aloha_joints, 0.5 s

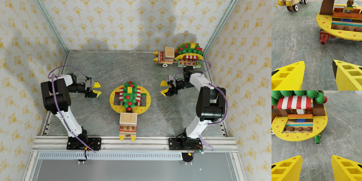R joints -3 100 66 -56 -62 -89, 311 -174 138, 4 88 -47, 100 -5 -1, 47. L joints 19 112 66 -57 67 103, 329 239 94, 16 -91 -38, -98 -19 3, 46. Camera -165 3 954, 49 -1 -87, 0 -100 1
[0.332, 1.956, 1.145, -0.996, 1.175, 1.790, 0.50, -0.059, 1.745, 1.153, -0.969, -1.082, -1.556, 0.51]

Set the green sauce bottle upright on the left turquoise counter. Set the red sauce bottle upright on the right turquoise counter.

[0.217, 2.077, 1.181, -0.955, 1.135, 1.861, 0.50, -0.044, 1.890, 0.991, -0.636, -1.142, -1.528, 0.50]
